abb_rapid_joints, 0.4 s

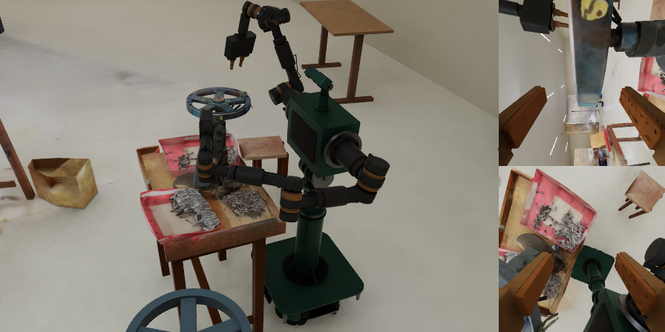R joints 71 78 141 68 141 -110 -76, 277 -332 497, 11 -24 -97, -92 -39 -1, 46. L joints -16 81 16 -46 -20 -73 0, 509 2 434, -29 -96 0, 4 -1 -100, 55. Camera 872 1473 1243, -28 -78 -56, -94 34 0
T_ROB_R: MoveAbsJ [71.0,78.5,141.2,68.4,141.4,-110.2,-76.3], vmax, fine, tool0;
T_ROB_R: g_MoveTo 45.6;
T_ROB_L: MoveAbsJ [-16.0,80.6,15.8,-45.6,-19.5,-72.8,0.1], vmax, fine, tool0;
T_ROB_L: g_MoveTo 55.0;

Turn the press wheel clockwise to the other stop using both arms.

T_ROB_R: g_MoveTo 46.3;
T_ROB_L: MoveAbsJ [-19.3,81.4,17.0,-38.9,-21.2,-78.1,-4.1], vmax, fine, tool0;
T_ROB_L: g_MoveTo 54.7;
